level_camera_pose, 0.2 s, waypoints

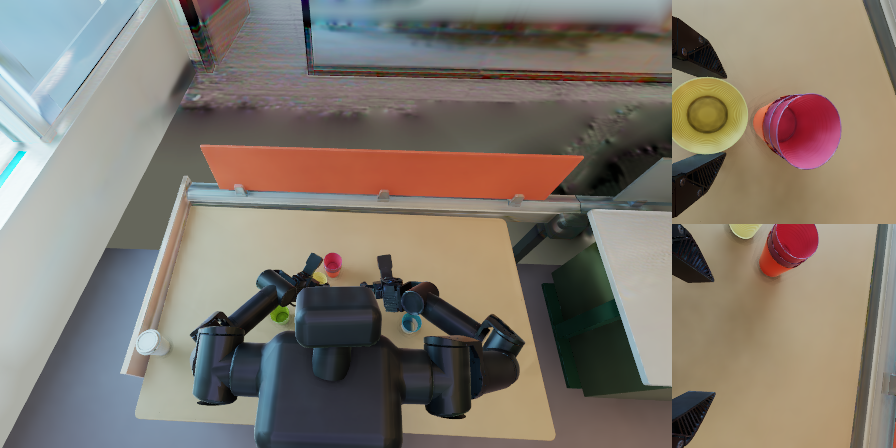R 150 1315 476, -7 87 50, 99 0 14, 103. L -88 1401 516, 27 87 42, 84 0 -54, 76. Camera 1481, -1 87 49, 100 1 0
R537829369493587550599500514103 L478850379527587542584500446076

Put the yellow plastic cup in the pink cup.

R537829369493586550599501514103 L478845379527586542584500446064
